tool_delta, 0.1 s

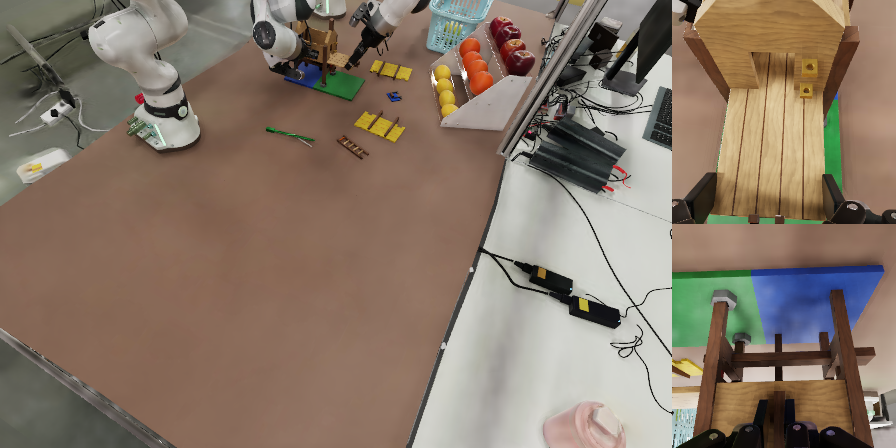R -52 726 1271, 32 56 76, -92 -1 39, 14. L 104 752 1272, -48 86 17, 36 2 93, 79. Camera 862, 5 82 58, 100 -6 0

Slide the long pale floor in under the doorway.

R500500500500500500500 L501500502500500501488
